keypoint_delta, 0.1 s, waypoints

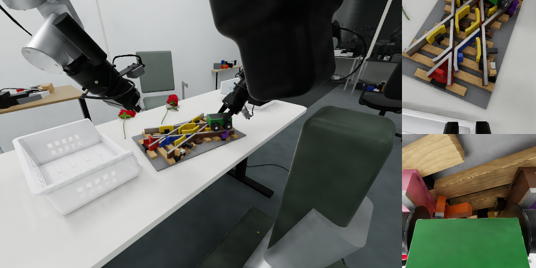R 100 351 824, -60 79 -12, 22 2 -98, 72. L -211 205 548, 33 79 52, 85 0 -53, 16. Camera 447, 0 48 88, 100 0 0

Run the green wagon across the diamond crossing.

R483500497502501494501500503 L500500500496500502504500497
